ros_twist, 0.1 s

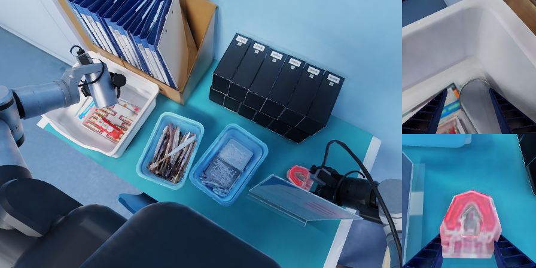R 419 -244 20, 1 61 -79, 100 -2 -1, 63. L 374 578 31, 24 59 -77, 89 -45 -6, 72. Camera 150 0 867, 27 16 -95, 50 -87 0

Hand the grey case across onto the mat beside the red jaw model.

right_twist: {linear: {x: 0.000, y: 0.000, z: 0.000}, angular: {x: 0.00, y: 0.00, z: 0.00}}
right_gripper: {position: 0.022}
left_twist: {linear: {x: 0.004, y: 0.002, z: -0.006}, angular: {x: 0.00, y: 0.00, z: 0.00}}
left_gripper: {position: 0.072}
